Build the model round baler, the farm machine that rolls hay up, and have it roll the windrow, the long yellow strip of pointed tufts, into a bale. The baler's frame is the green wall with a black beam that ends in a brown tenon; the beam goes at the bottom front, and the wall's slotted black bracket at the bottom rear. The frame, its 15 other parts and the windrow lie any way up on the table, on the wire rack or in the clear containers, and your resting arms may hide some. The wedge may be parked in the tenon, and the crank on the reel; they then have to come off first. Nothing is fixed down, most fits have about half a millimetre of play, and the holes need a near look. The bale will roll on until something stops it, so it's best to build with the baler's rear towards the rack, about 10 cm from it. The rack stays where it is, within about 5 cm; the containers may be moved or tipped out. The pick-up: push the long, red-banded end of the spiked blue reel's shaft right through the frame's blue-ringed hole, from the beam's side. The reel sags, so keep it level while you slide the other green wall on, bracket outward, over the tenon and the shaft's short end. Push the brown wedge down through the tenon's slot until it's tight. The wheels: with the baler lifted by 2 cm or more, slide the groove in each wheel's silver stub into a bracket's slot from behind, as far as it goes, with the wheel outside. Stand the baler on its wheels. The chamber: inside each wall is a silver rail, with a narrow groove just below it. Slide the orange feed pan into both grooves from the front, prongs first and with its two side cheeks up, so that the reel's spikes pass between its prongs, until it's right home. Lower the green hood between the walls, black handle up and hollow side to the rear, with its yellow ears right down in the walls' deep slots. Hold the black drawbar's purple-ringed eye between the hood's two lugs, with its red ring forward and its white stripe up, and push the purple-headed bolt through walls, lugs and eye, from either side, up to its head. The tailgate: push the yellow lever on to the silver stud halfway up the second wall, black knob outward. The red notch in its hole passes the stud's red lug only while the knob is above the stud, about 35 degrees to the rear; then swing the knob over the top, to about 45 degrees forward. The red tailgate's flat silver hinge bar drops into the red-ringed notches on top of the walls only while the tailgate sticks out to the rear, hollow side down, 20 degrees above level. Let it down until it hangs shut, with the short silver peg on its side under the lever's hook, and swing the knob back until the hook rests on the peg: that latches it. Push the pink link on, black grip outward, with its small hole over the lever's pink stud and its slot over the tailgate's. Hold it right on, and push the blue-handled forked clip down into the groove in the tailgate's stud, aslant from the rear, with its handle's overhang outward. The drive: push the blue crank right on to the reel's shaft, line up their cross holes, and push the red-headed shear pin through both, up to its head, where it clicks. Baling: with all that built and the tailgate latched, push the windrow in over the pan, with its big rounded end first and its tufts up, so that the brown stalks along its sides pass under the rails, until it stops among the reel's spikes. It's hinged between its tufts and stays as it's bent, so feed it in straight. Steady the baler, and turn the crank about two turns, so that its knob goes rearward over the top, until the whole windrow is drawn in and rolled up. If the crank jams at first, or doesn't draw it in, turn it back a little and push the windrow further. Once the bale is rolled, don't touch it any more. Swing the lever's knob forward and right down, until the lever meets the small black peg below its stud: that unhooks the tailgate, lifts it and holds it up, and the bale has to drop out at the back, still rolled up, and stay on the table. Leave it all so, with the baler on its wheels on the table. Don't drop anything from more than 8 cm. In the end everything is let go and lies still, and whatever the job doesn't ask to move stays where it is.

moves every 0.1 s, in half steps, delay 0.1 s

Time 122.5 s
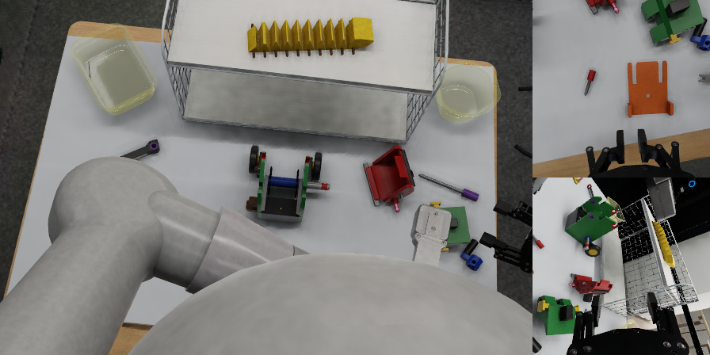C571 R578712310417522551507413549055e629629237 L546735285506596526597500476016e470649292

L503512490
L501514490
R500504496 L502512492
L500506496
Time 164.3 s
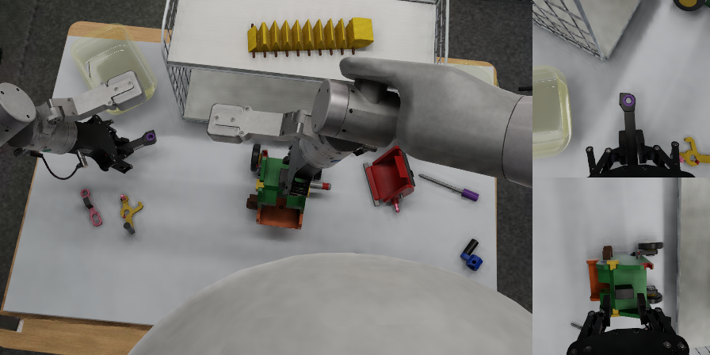C571 R509720331474596507513496599031e586614293 L443744350543588520543500410011e401629283

hold
hold
hold
R518500499500502502500
R538500500500504506500
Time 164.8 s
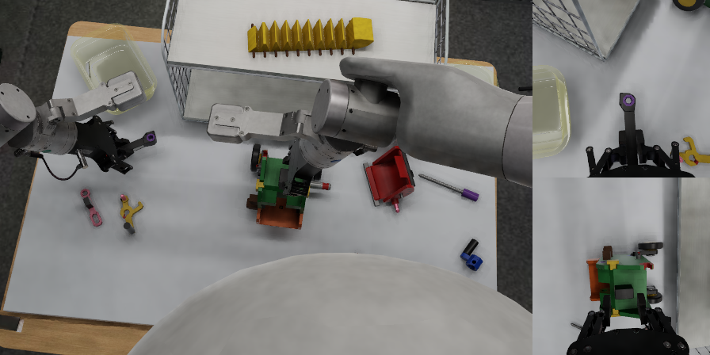C571 R509720330474596507513496599031e587614292 L443744349543588520543500410011e401629283

R560502503502506508500
R574504502502506508500
R562504500502504506500
R564506498500504506500
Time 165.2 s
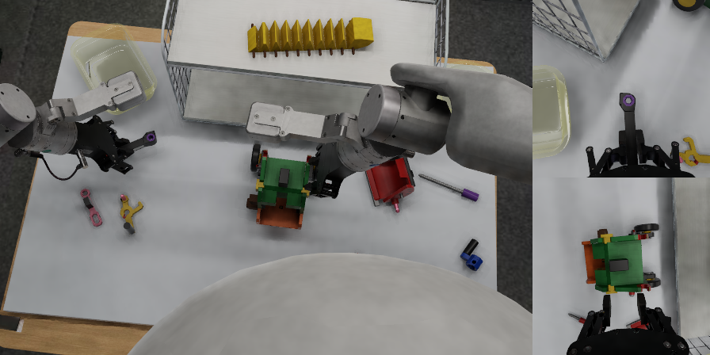C571 R520720330469595509516496599031e597613288 L443744349543588520543499410011e401630282

R568506496500504508500e558508461
R576508500502506506500e559510454
R572508496500508508500
R572508494500506508500
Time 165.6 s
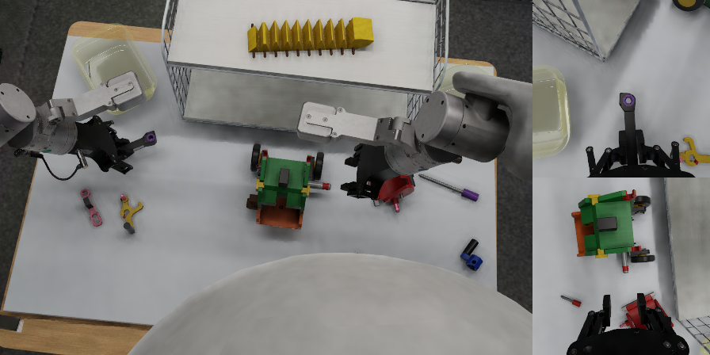C571 R533720330464593511519495598031e608614281 L443744349543588520543499410011e401630282

R574510496500506506500
R574512494500506506500
R576512496502506508500
R576514498500506506500
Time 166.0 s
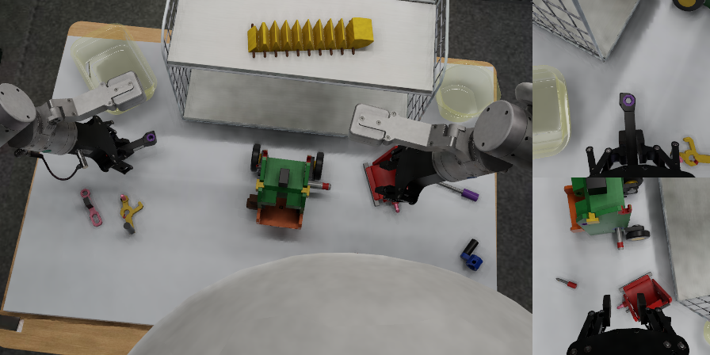C571 R546721330459590513522496597031e616613273 L443744349543588520543499410011e401630282

R576516496500506506500
R576516498502506506500e529516454
R578518493500506506500e528518456
R574518494500506508500
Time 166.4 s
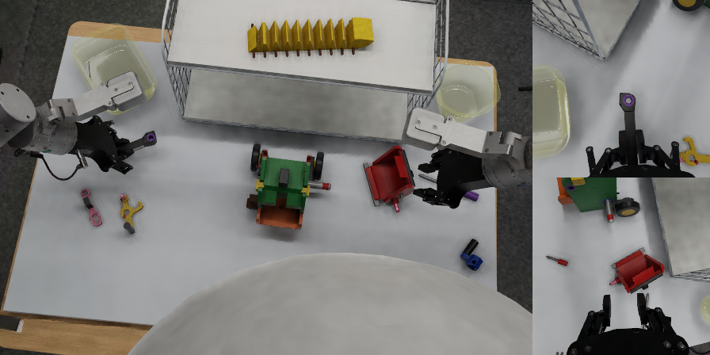C571 R560724329455588516526496597031e622614265 L443744349543588520543499410011e401630282

R576520496500506508500
R574520496500506506500
R574524494500508506500
R572526494500508508500
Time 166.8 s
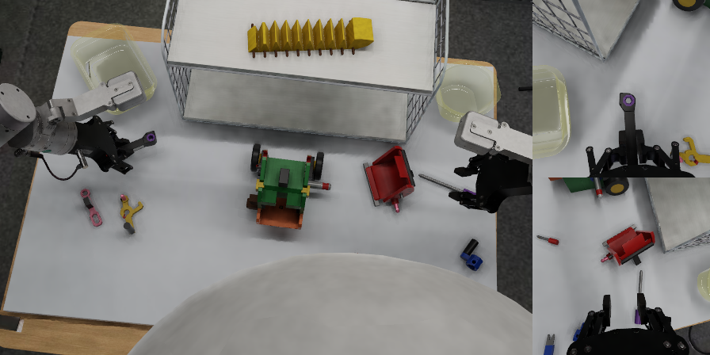C571 R574726329450585518529496596031e625616259 L443744349543588520543499410011e401630282

R572528494500506508500
R568532496501508510500e499534488
R560534497501508510500e495538490
R552536493500508508500
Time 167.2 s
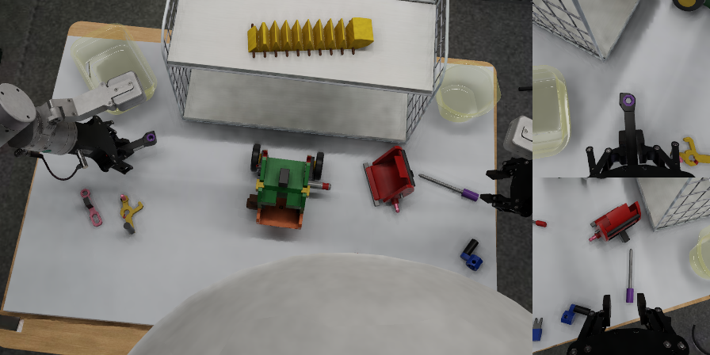C571 R587731329445581522534497594031e625620257 L443744349543588520543499410011e401630282

R540532494500504506500
R518518497
R506520500500502504500
R500522502500504508500
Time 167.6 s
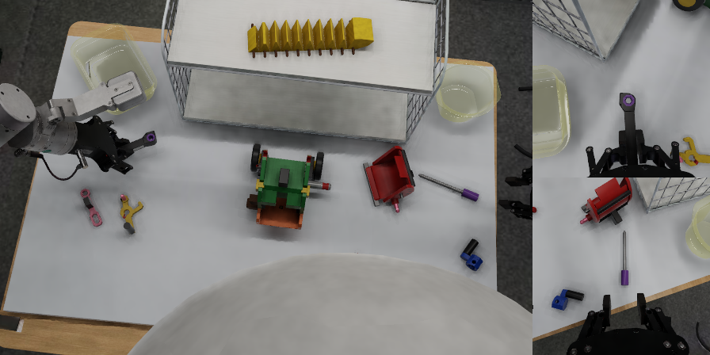C571 R594735329443578524537498593031e624626257 L443744349543588520543499410011e401630282

R504528500500504506500
R502524498
R502520498500502504500
R500516500500502506500
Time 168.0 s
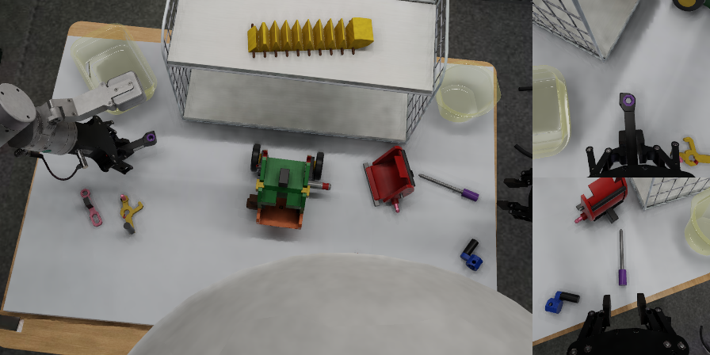C571 R595739329440576527539499592031e621630259 L443744349543588520543499410011e401630282

R502520500
R500518500500502504500
R498512500
R500508498
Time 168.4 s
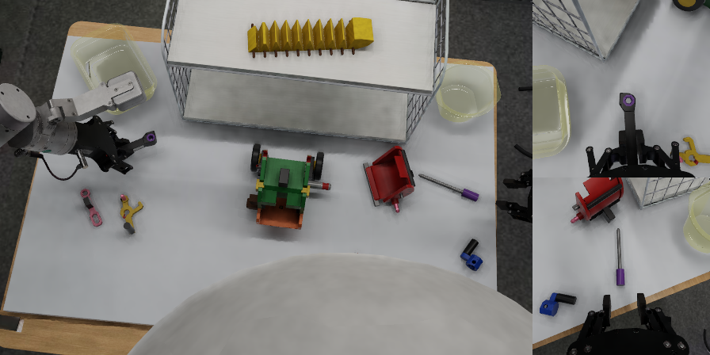C571 R595742330438574528541500591031e619633260 L443744349543588520543499410011e401630282

hold
hold
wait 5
R492510502
R484520507
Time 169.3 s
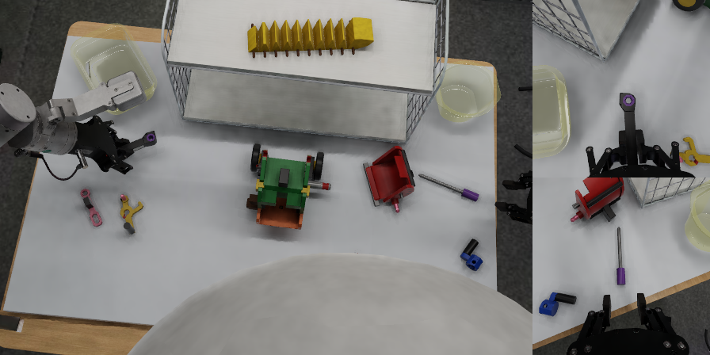C571 R595742330438574528541500591031e618635260 L443744349543588520543499410011e401630282

R469536510
R461546514
R459544512
R465540512
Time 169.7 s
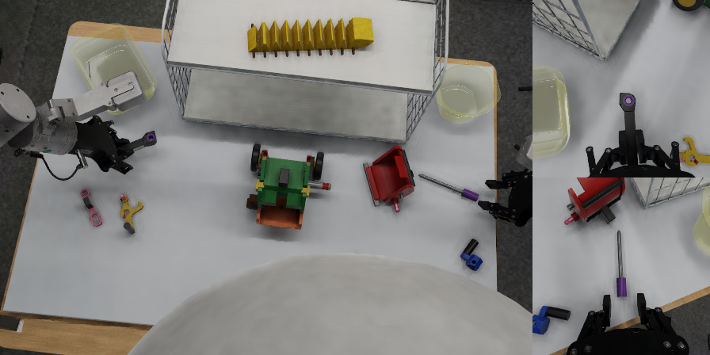C571 R590749332438574528541500591031e613640263 L443744349543588520543499410011e401630282

R475530509500502500488
R480524505500500500488
R492512502500500500473
R496504500500500500478
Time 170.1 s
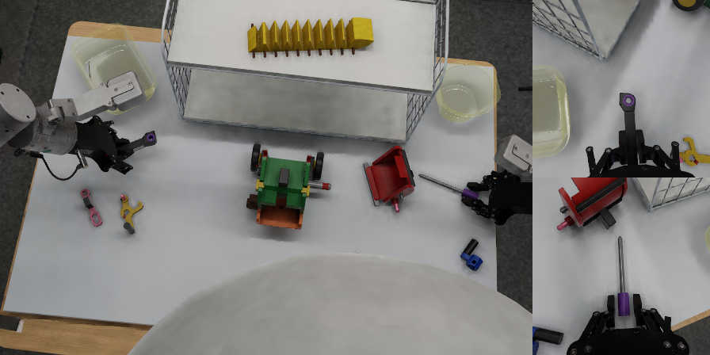C571 R585754334438573528541500591017e607645265 L443744349543588520543499410011e401630282

R500502498498500500489
R500502498498500500489
R500502498500500498489
R500494498
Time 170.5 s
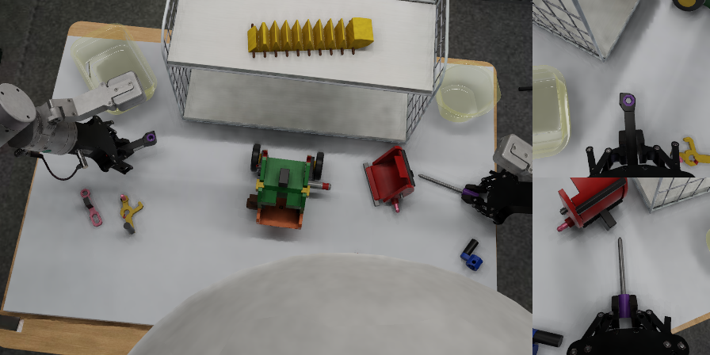C571 R584754334438573528541500591012e607646266 L443744349543588520543499410011e401630282

R502484496
R506460502
R506440504
R508454506
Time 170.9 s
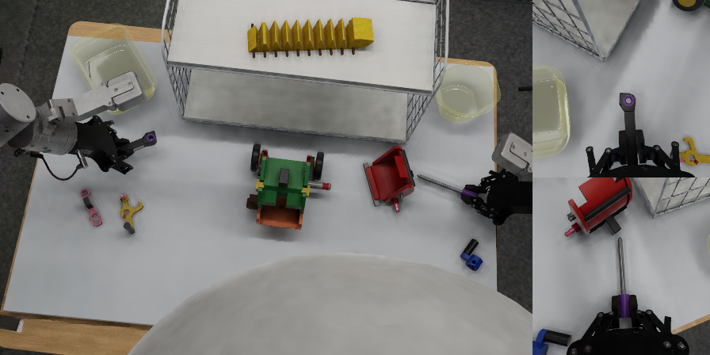C571 R584750333438574527541501591012e611641264 L443744349543588520543499410011e401630282

R508480506
R502498502
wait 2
R490480497506498498490 L512484491494496492490
R480462495514496497490 L525468483489490485490
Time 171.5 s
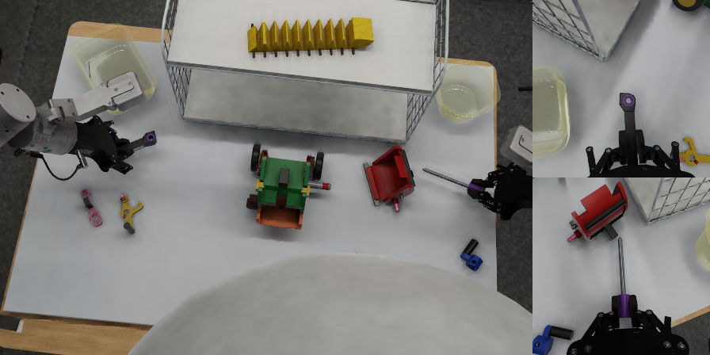C571 R584746333439574528541499591012e616636262 L444744349544588519543498410011e400629282

R465436490524494497490 L539454476487486479490
R455422485532492494490 L546448467485486475490
R445422479534492494490 L552448463484486473490
R445430479536492494490 L552450461484484473490
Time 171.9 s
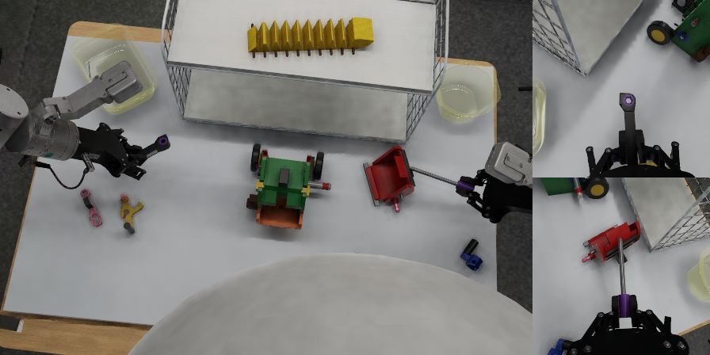C571 R576734331440570538536481591012e624626255 L452735343556581515550481416011e397627278

R445448477534492494490 L552458457482484473490
R447460477532492494490 L549466455483486475490
R463478482520494495490e508502473 L534478470489492485490
R463488480520494497490e505510480 L534480470489492485490
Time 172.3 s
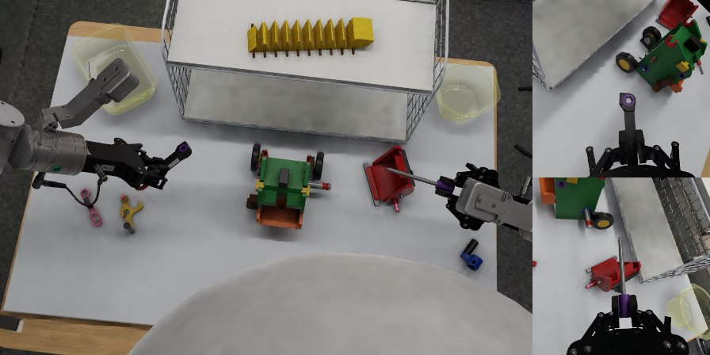C571 R565724328441563550528458586012e629621248 L462727334568572513554462424011e393625274

R457492480528494494490 L546476463487486479490e489510475
R461496478518494497490 L532486470489490485490e491512479
R461504480518494497490 L534488468487490483490
R453506485530492492490 L546480463485486477490
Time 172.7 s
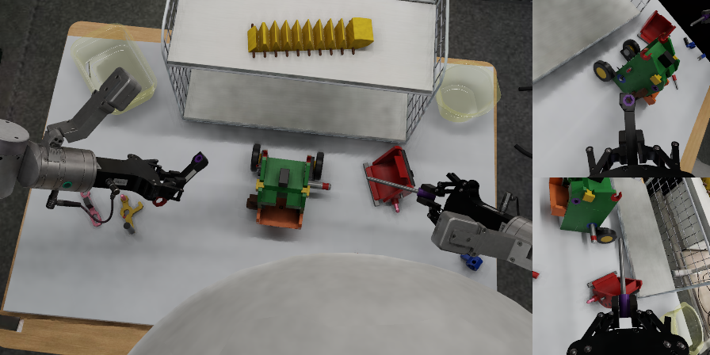C571 R558722325441556558523443579012e629624246 L470723328576564512554450432011e391627270

R457510478518492497490 L534488468491492484490
R457516480518494497490 L532492470489492485490
R453520487530492492490 L546488465485486477490
R441536479532488492490 L553492455482484473490
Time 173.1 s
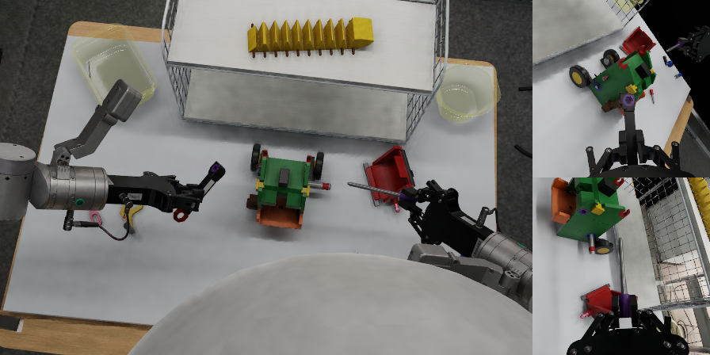C571 R550723323440547565516428567012e626629248 L478720322583554514551436442011e390628268

R445544483532490494490 L555496453482484473490
R451548489528490494490e459570514 L552502457482486473490
R455548491526490493490e458566508 L552504459480486473490
R478528495514498497490 L546510465480484473490e515546485
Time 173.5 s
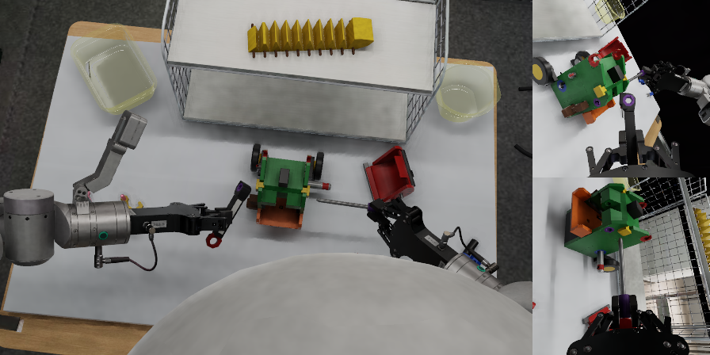C571 R540731321437534570508413549012e620640252 L488719313591538518542420457011e392634266

R490514495 L544514467482484473490e519552483
L538520472482484473490
L537524476480484473490
L533530484481484475490
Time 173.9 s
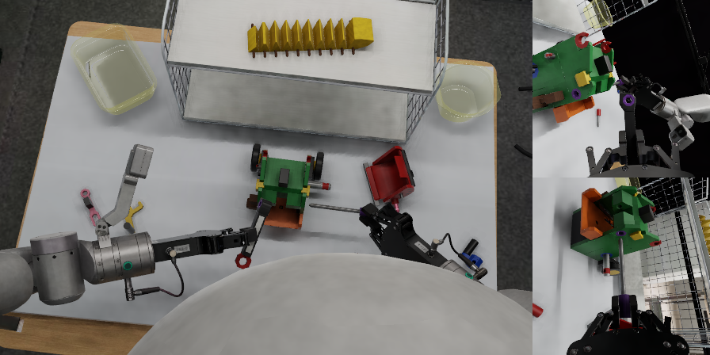C571 R538734321437532571506412546012e617644252 L497721308594522524529408472011e396643263

L531532488483484475490
L522534497485486477490
L516534499487488481490
L512530501489490485490
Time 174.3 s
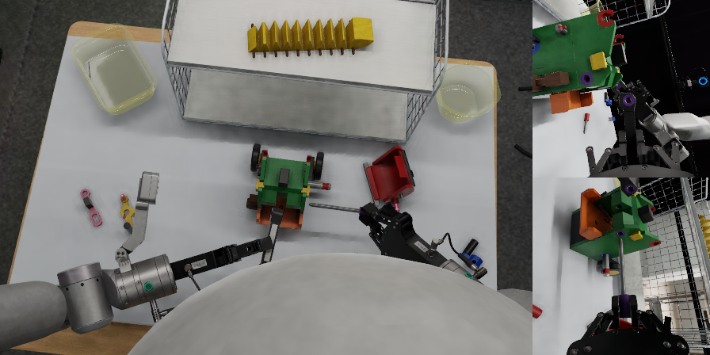C571 R538733321437532571507412546012e617644253 L502726306594509533514402486011e404654262

L508518500493494490490
L504516504494496494490
L500514506494496492490
L502514506496496492490
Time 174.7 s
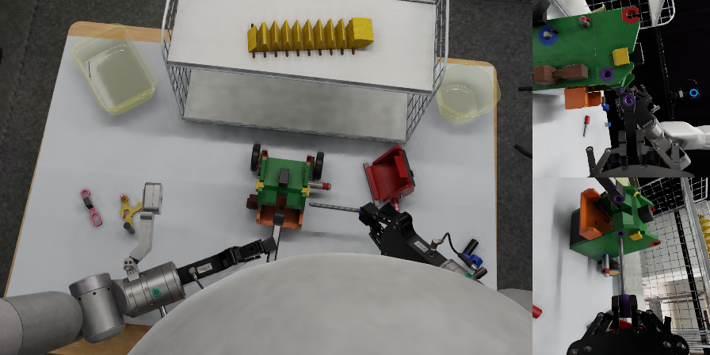C571 R538733321437532571507412546012e617644253 L504730307593503536507401492011e409660261

L502514504496496494490
L502514506496496494490
L502514504496496494490
L502512504496496494490e517518485
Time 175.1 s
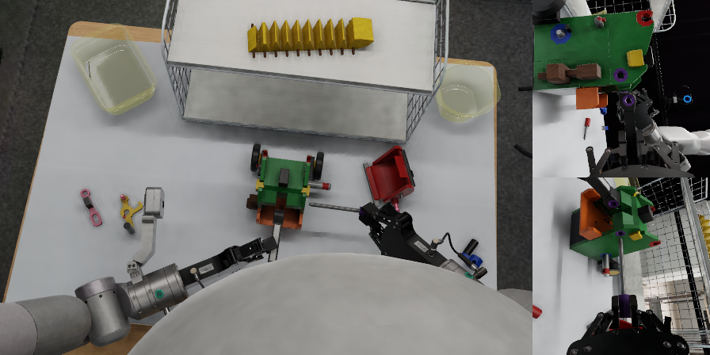C571 R538733321437532571507412546012e617644253 L504732308592500539502400495011e413663260

L502506502e509512487
L500504502
hold
hold
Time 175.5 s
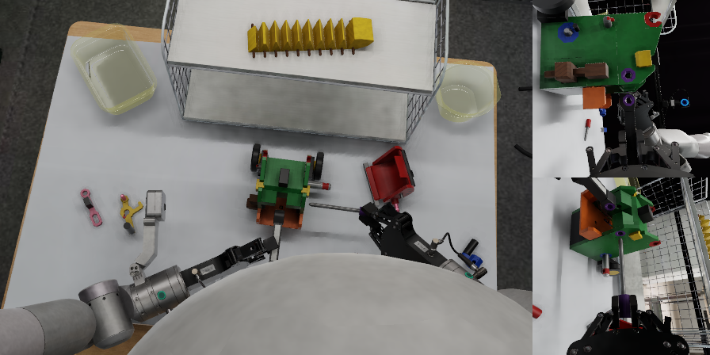C571 R538733321437532571507412546012e617644253 L504733308592499540500400497011e415665258

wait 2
R496500500500498500490
R492498498500496502490
R490498499
R488500501
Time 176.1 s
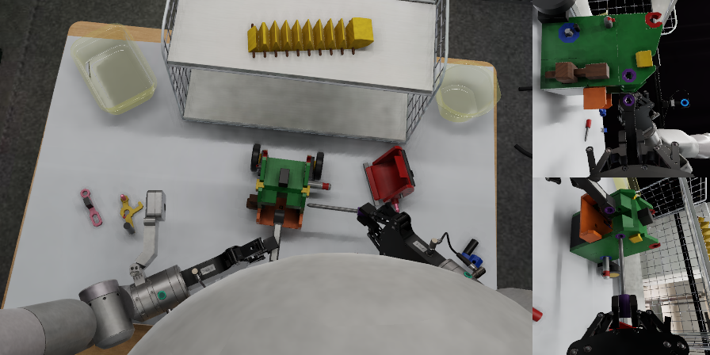C571 R537733321436532570507412546012e617644253 L504734308592499540500400497011e415665258

R488500503
R488500503
R492500500
R494500500
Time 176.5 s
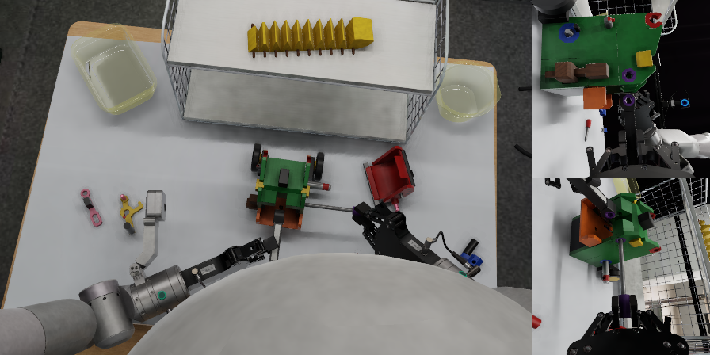C571 R536733321436531570507412546012e616645253 L504734308592499540500400497011e415665258

hold
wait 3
R492500500
R486500499
R486500499500502500490
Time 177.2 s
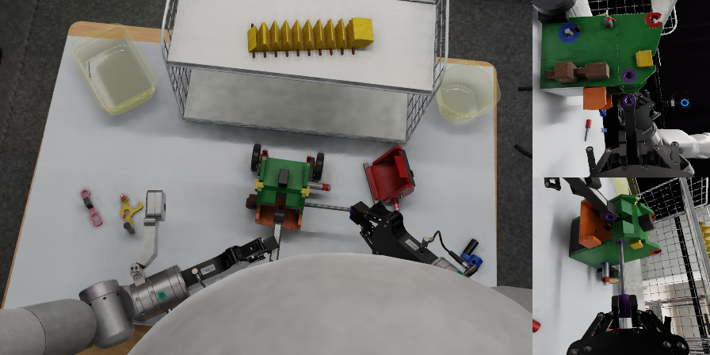C571 R534733321436531570507411546012e616645254 L504734308592499540500400497011e415665258

R486500499
R484500497
R484500497500502502490
R488500499
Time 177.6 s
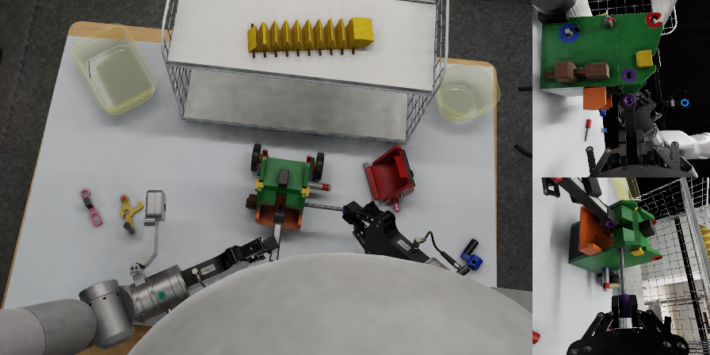C571 R532733321437531571507411546012e615646254 L504734308592499540500400497011e415665258

R494500498
hold
hold
hold
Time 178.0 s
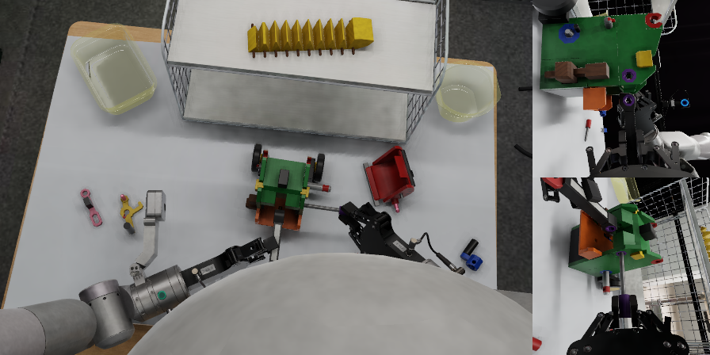C571 R531733321437531571508412546012e614647254 L504734308592499540500400497011e415665259

L498500504502504500490
L496500506502508500490
L497498510500506500490
L499498510
L500500508
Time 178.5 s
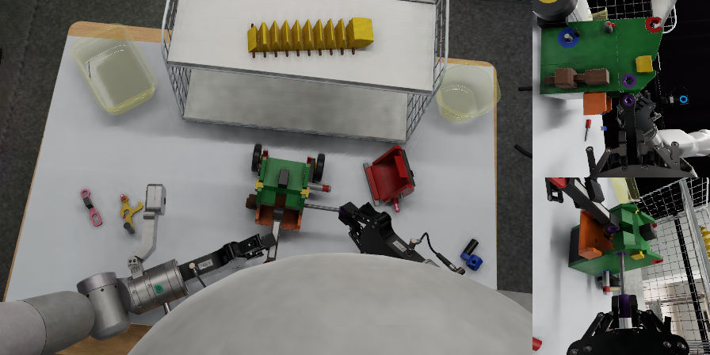C571 R531733321437531571508412546012e614647254 L504733309593498537500400496011e416665260

L503500510
L502498508
hold
hold
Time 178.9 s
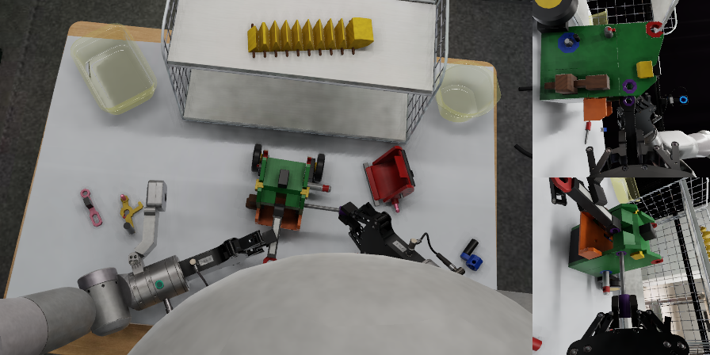C571 R531733321437531571508412546012e614647254 L504733310593498537500400496011e416665261

hold
L500500506
L503500510
L502500508
L501500510
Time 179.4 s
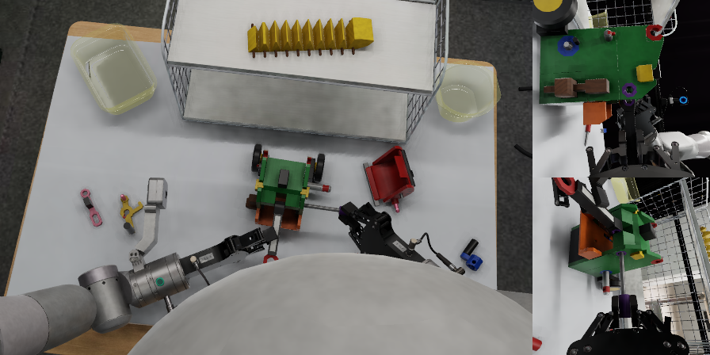C571 R531733321437531571508412546012e614647254 L504733311593498537499400496011e417665261

L501500512502502500490
L501500510
L500500504
hold
